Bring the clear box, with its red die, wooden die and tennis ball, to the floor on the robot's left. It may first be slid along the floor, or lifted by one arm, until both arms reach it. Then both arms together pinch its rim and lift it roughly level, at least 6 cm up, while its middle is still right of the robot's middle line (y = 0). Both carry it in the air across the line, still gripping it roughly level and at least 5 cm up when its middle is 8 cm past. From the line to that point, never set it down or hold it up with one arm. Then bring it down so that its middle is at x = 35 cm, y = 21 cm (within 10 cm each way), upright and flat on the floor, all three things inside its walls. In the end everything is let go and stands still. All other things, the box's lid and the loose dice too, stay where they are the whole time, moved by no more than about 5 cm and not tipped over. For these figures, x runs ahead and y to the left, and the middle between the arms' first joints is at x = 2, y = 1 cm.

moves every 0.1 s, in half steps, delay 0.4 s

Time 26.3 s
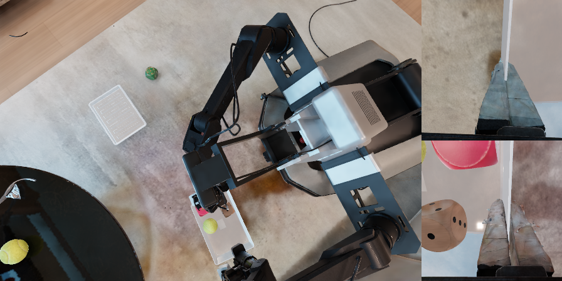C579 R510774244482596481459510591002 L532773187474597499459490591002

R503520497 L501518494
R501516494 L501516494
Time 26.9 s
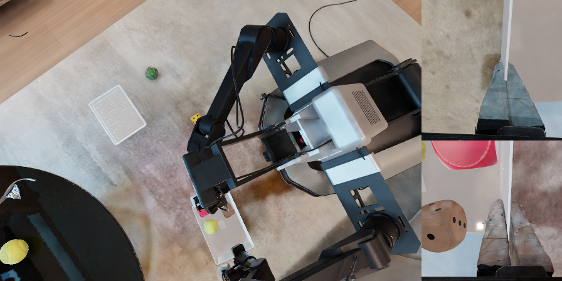C579 R510780243482597481459510591002 L532779186474597499459490591002

R502506496
R503504499
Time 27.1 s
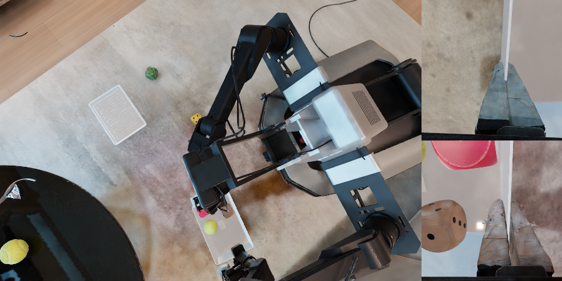C579 R510781242482596481459510591002 L532780185474597499459490591002

R503504499
R505504498
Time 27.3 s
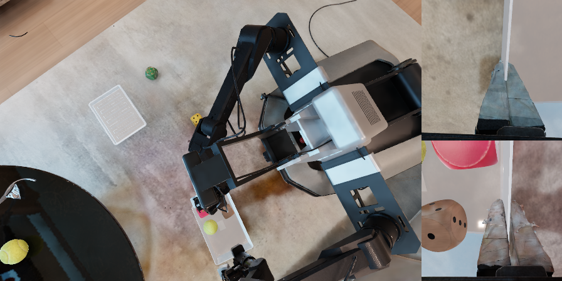C579 R510782242481596481459510591002 L531781185474596499459490591002

R507506499
R503502499
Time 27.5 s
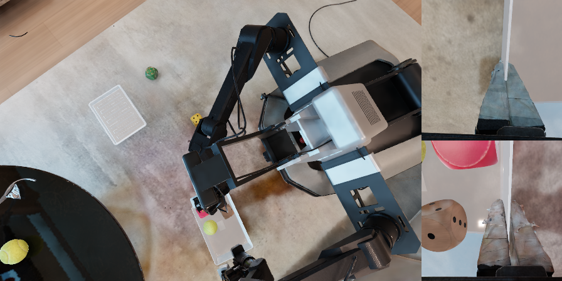C579 R509782242481596481459510591002 L531781185473596499459490591002

hold
hold
R503502499498498499519 L502502501500500500519
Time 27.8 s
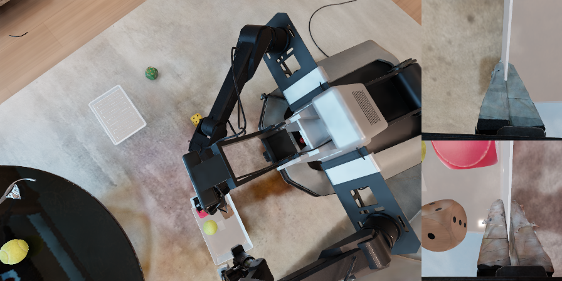C579 R509782242481596481459510591002 L531781185473596499460490591002

R503502499498498499519 L502500501500500500519
R501500503501500498513 L500500500500500500512
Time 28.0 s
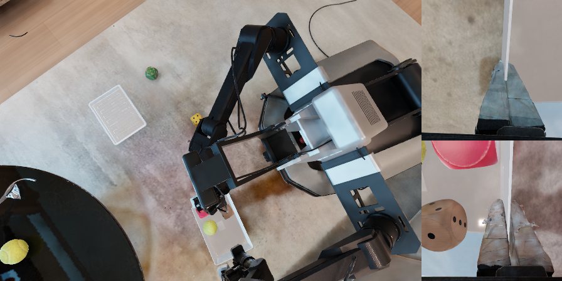C579 R509782241481596481459510591002 L531781184473596499460490591002

R502502505
hold
hold
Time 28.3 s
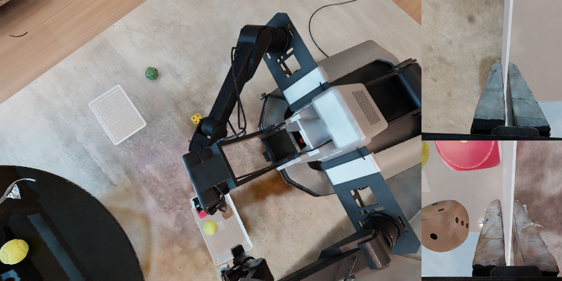C579 R509782241481596479459512591013 L532781185473596499460490591013

hold
R508460508500500500512 L511458500500500500512
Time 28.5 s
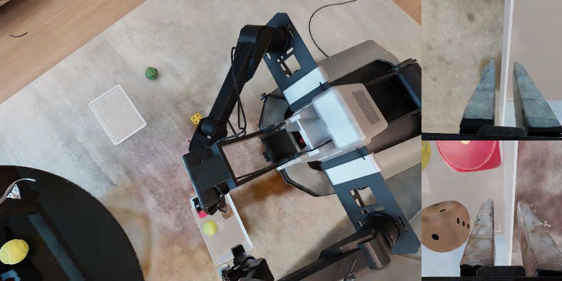C579 R509782241481596479459512591020 L532781185474596499460490591020

R516420518500500500512 L523418501500500500512
R518384519499500502529 L527388498499498502529
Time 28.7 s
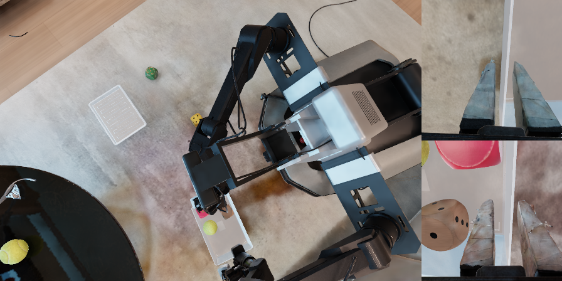C579 R510782241482596479459512591020 L532781185474596499460490591020

R517368512497500501523 L527380498497498501523
R509418508498500499512 L520424500498500499512
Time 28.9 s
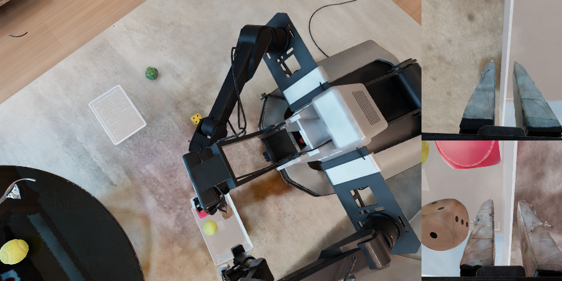C579 R510782242482596480459511591023 L532780185474597499460490591022

R502470505 L507470499
R497500507 L506500501
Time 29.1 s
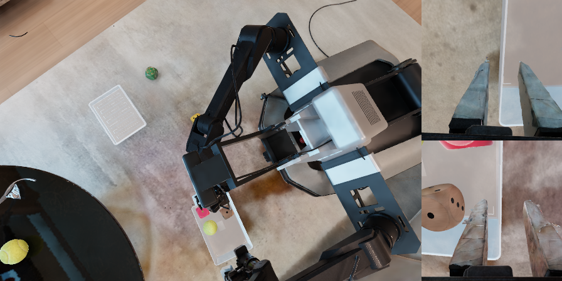C579 R512774245482597481459510591037 L535772185474597499460490591036

R501508509 L506502501
R500504504 L504502500
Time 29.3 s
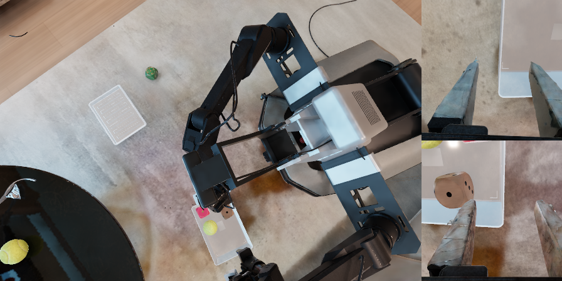C579 R514762245483596479459512590053 L537761185473596498459490591053

R500504504 L504502502
R500502504
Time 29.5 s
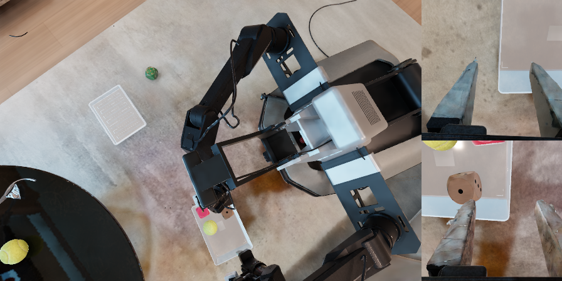C579 R514759244482596478459514590054 L536759185473596498460491591054

hold
hold
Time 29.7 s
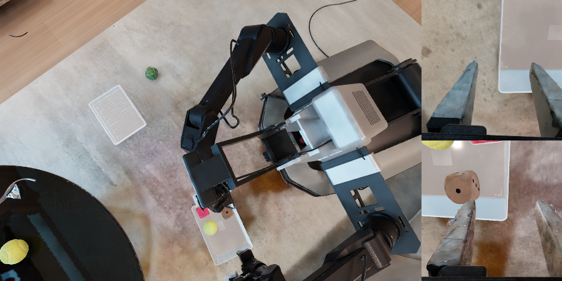C579 R514759244482596478459513590054 L537759185473596498460491591054

hold
hold
hold
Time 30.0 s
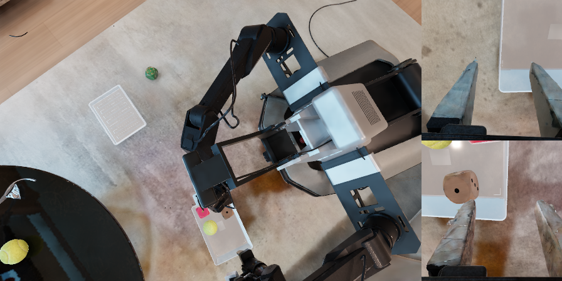C579 R514759245482596479459513590054 L537759185473596498460491591054

hold
hold
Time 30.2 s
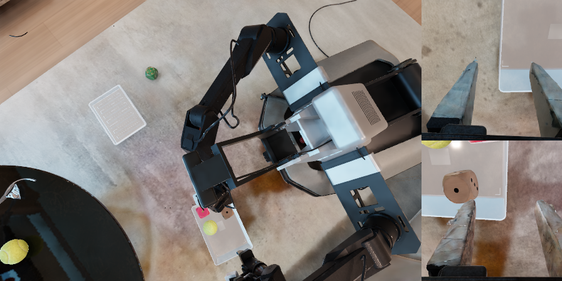C579 R514759245482596479459513590054 L537759185473596498460491591054

hold
hold
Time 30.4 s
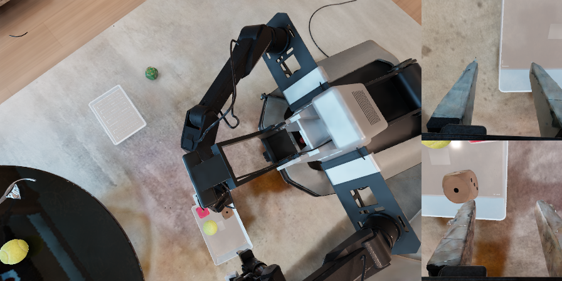C579 R514759245482596479459513590054 L537759185473596498460491591054

hold
hold
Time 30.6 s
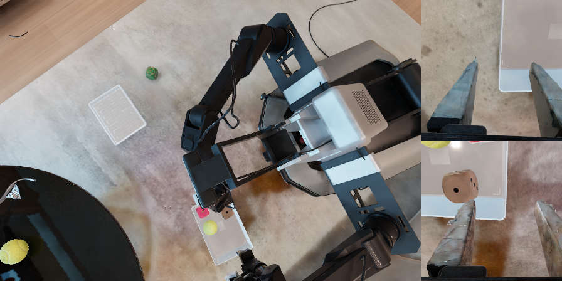C579 R514759245482596479459512590054 L537759185473596498460491591054

hold
hold
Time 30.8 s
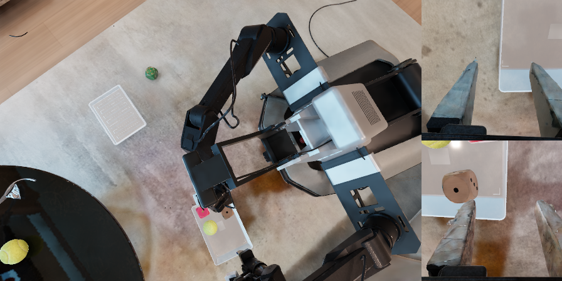C579 R514759245482596479459512590054 L537759185473596498460491591054

hold
hold
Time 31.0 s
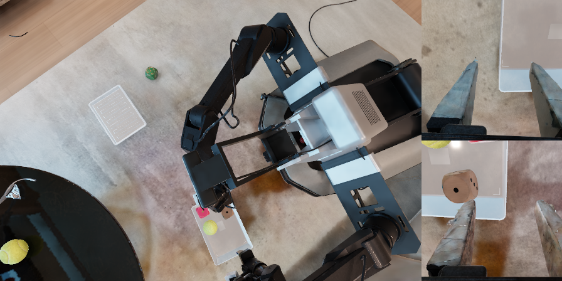C579 R514759245482596479459512590054 L537759185473596498460491591054

done
